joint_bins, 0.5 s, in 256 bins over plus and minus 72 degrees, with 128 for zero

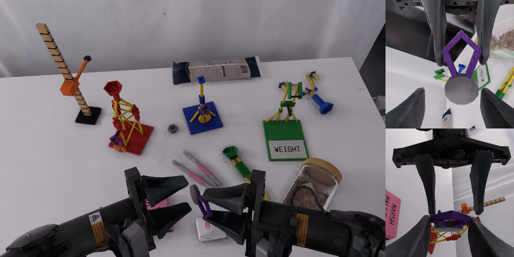R joints 39 65 -23 -58 -44 -19, 180 -12 234, 34 93 -17, 48 -1 88, 35. L joints -30 65 -20 58 -48 21, 200 36 232, 40 -90 -16, -43 -3 -90, 48. Camera 3 5 707, 58 1 -82, -4 -100 -4

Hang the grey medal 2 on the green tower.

115 131 121 112 155 182 71 152 115 134 138 126 113 119
